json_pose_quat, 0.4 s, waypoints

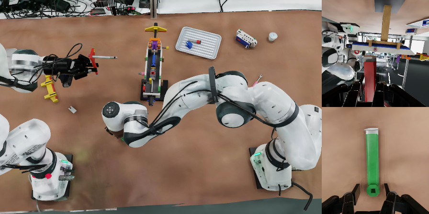R 136 191 16, 2 0 -100, -32 -95 -1, 53. L 393 291 277, -9 -100 0, 99 -9 -10, 24. Camera -271 20 1221, 43 -2 -90, -4 -100 0
{"right": {"position": [0.136, 0.191, 0.016], "rotation": [0.002, -0.986, 0.164, -0.010], "gripper": 0.053}, "left": {"position": [0.393, 0.291, 0.277], "rotation": [0.452, 0.498, 0.502, -0.543], "gripper": 0.024}}

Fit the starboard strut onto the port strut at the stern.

{"right": {"position": [0.135, 0.189, 0.017], "rotation": [0.001, -0.986, 0.167, -0.010], "gripper": 0.014}, "left": {"rotation": [0.453, 0.498, 0.502, -0.543], "gripper": 0.000}}
